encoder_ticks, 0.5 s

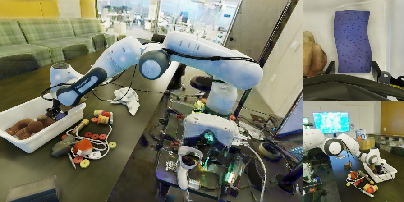R joints 12 79 -4 -52 -2 145 23, 812 122 24, 25 -4 -97, -16 -99 -1, 68. Camera 181 650 622, 17 -84 -52, -95 -28 14
2181,2945,2001,1461,2026,3696,2307,68

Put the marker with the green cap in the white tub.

2189,2736,2002,1230,2022,3719,2287,68
